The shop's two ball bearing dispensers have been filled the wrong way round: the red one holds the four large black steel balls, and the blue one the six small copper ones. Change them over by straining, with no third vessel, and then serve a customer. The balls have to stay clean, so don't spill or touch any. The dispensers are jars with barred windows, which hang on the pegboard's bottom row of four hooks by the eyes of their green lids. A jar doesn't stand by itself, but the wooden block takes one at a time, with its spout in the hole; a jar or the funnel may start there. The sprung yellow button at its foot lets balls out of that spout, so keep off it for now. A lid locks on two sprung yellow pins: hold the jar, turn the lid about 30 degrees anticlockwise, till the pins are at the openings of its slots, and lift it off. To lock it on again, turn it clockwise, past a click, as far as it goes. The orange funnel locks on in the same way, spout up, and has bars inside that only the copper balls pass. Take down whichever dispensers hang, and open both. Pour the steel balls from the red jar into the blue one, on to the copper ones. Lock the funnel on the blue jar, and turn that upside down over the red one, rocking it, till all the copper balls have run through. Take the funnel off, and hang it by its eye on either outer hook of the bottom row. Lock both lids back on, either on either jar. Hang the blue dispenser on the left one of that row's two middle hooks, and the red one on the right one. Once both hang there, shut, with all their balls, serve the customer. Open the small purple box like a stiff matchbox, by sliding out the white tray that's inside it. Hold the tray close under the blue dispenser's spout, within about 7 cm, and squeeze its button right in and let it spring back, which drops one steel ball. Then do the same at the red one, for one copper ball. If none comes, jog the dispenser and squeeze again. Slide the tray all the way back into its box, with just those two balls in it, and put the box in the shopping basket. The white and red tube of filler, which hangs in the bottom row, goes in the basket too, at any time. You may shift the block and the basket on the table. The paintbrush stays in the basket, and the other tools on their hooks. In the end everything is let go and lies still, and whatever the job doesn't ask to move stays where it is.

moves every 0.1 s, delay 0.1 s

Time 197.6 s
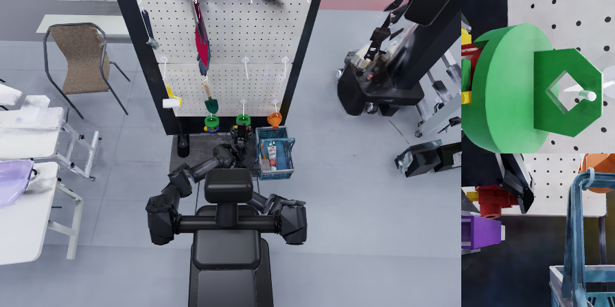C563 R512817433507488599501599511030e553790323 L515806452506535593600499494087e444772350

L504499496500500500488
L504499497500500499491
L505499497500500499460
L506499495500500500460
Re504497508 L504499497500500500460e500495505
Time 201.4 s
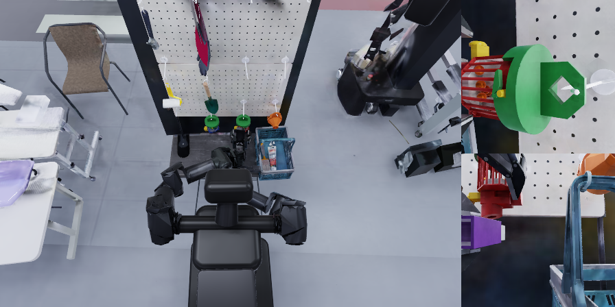C563 R511819430507488599501599512030e558789324 L514802440509536593600498491066e431771350

R496507477497491499490e529500493 L477502486495508501460
R495505478496487498490e541496497 L470503491494510501460
R493497484495483498490 L471501494493512501463
R495491488495482498490 L468501496493512501476
R496491487496482498490 L468500497494512501492
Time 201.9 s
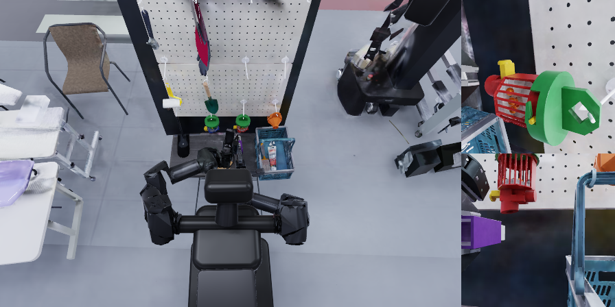C563 R509819421483497598502600503030e574786323 L502805434527548584596497471000e414767348

R495492487496482498490 L470503496494512501500
R496493488495482497490 L471504497494512501500
R495492488495482498490 L474508497493512502500
R496492489495482498490 L476510497493511502500
R499495494497490498490 L485506500496506501500
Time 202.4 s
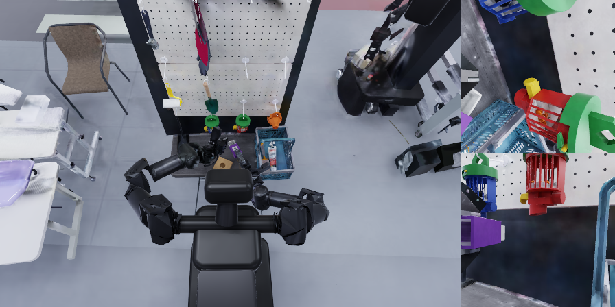C563 R506817414454506589505600496030e592777325 L492809430544558569587494451000e400760345

R501494496498492498490e514489498 L487509501497505501500
R495496492497489499490e515488498 L490512497496508501500
R500495494498490499490 L485513500496506502500
R500496498499494499490 L490506502498503501500
R500497498498495499490 L491504502498502501500
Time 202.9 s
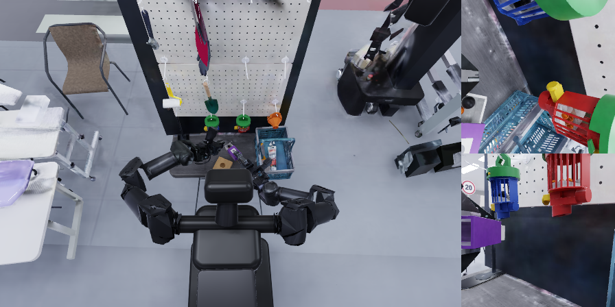C563 R505815411439512578509599492030e601770325 L488814428552563558579490440000e396756345

R498498496498494500490 L491506501498503501500
R499497497499495500490 L491506502498503501500
R499498497498495499490 L491506501498503501500
R499498497498494499490 L491505501498503501500
R499497497499494499490 L491506501498503501500
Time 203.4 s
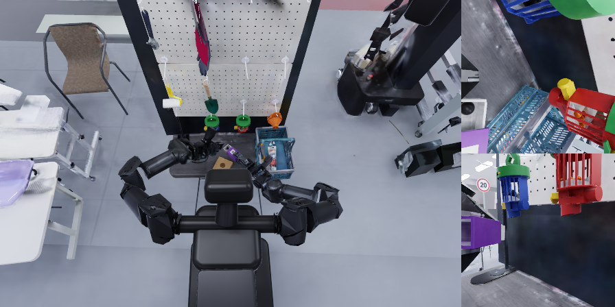C563 R504814408431515571510599489030e604766326 L486817426556566551574488434000e396755346

R501499499499497499490 L492504502e499502498
L493502503
L496500503
L497499503
L497499503
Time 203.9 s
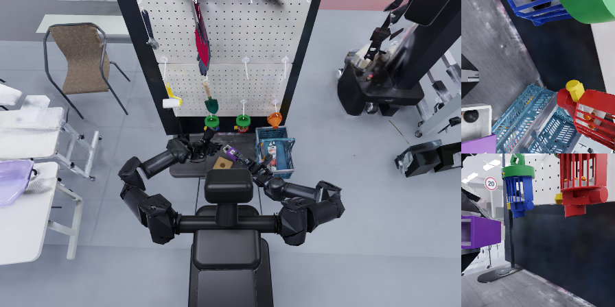C563 R504813408429516569511599489030e605765327 L485818426556567549573488433000e396755345

L497499502
L497499502
L497499502
L497499503
L497499503
L497499502
L498499502
L498499502
L498499502
L499499501499502499500
L500499500498504497500
L502499500496507494500
L503499499494510492500
L503499500494510492500
L504499499494511492500
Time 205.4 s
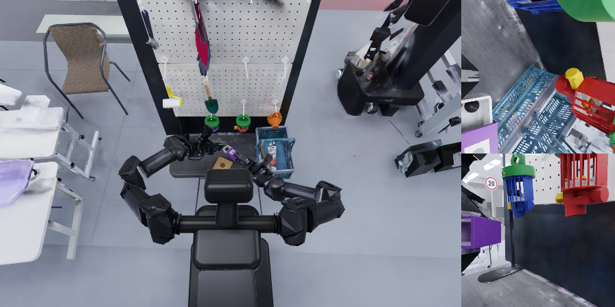C563 R504813408429516569511599489030e605765327 L487818425569563536561475425000e396754347

L505500498494511492500
L505500499494510492500
L506500497496507494500
L506499495498504497500
L508498492
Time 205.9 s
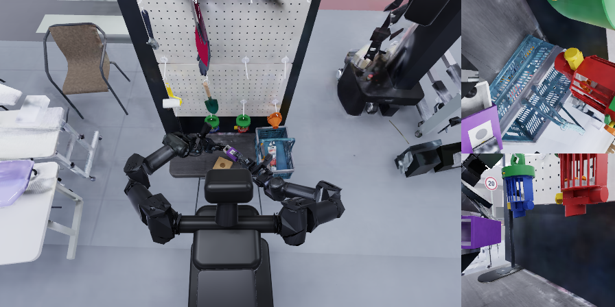C563 R504814408429516569511599489030e605765327 L491817422582555516543460419000e401754350

L511498490
L510498490
L505499494
L503499496
L503499495
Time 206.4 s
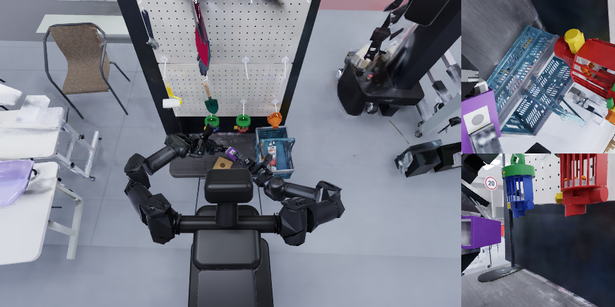C563 R504814408429516569511599488030e605765327 L495817419582555516542460418000e401755350

L505499493
L505499494
L504499495
L502499497
L500499498
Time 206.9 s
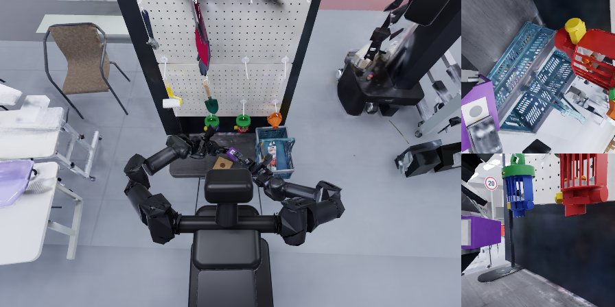C563 R504814408429516569511599489030e606764327 L497816418582555516542460418000e400755349

L500499498
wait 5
R505500500498501499490 L494499502
R511500500495503498490 L487497505
R523498500490506495490 L480495508501498501540
R530497498486507494490 L475494510502496502540
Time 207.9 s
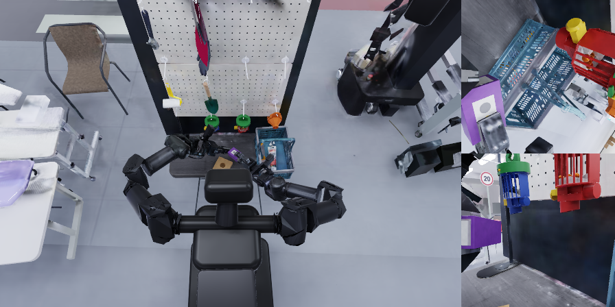C563 R507814408432523570514597482030e607763326 L494815417583554514541459418005e399754348

R534495499485508494490 L477492506503495501540
R535495499486508493490 L479491504504495501540
R534495499486507493490 L481491499504494501539
R534495499485508493490 L483489497505492502526
R534494500486508493490 L485489494506491502511
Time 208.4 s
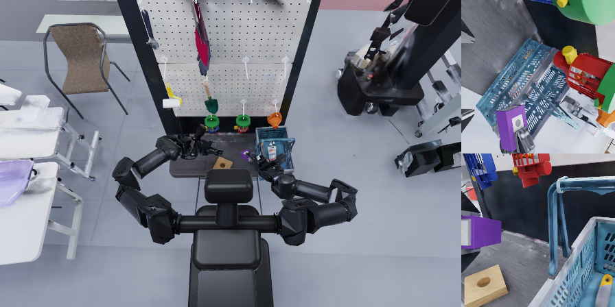C563 R525814407447551568522585453030e616753322 L484811418580555525549464421073e390751342

R533494500486508494490 L486488492506491501500
R534495500485508493490 L486490490506492502500
R534494500486508493490 L486489491506492502500
R534493501486508493490e504493496 L487488491506491501500
R534494500486508493490e503496497 L485489492506491502500
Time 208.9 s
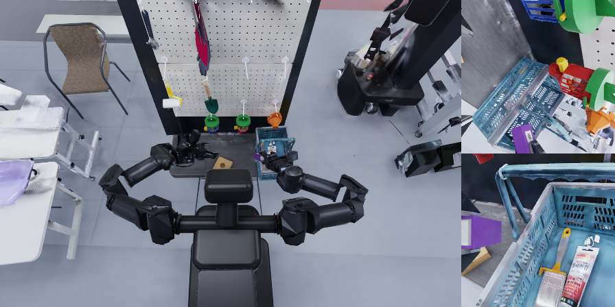C563 R542813406465575556523565427030e620745321 L477805413573554543562474426080e380749332

R534496500486508494490 L486490491506491502500
R536499499485509493490 L486488491506491502500
R537496502485509493490 L486489490506491502500
R535495501485508493490 L485488492506491502500
R532495502487508493490e497504505 L491494495503495501500
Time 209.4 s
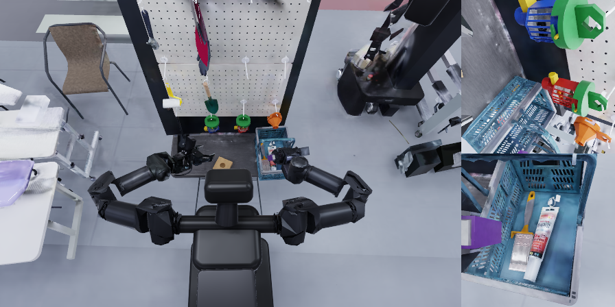C563 R562812405485593533517535408030e620742323 L470799407561551561576484437080e374745323

R526496502490507495490e496508504 L496498500
R520500499491505497490 L497500503
R513501499495503498490 L497500503
R509500501496502498490 L497500503
R510500499494503498490 L497500503
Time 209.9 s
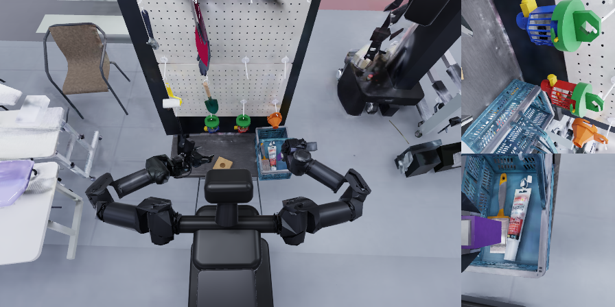C563 R571811405494598520512521403030e619743325 L470799406561550561576484437080e373744321

R511500500495503498490 L497500503
R510500500496502498490 L497500503
R508500499497502498490 L497500502
R507500500497502498490 L498500501
R508501499496502498490
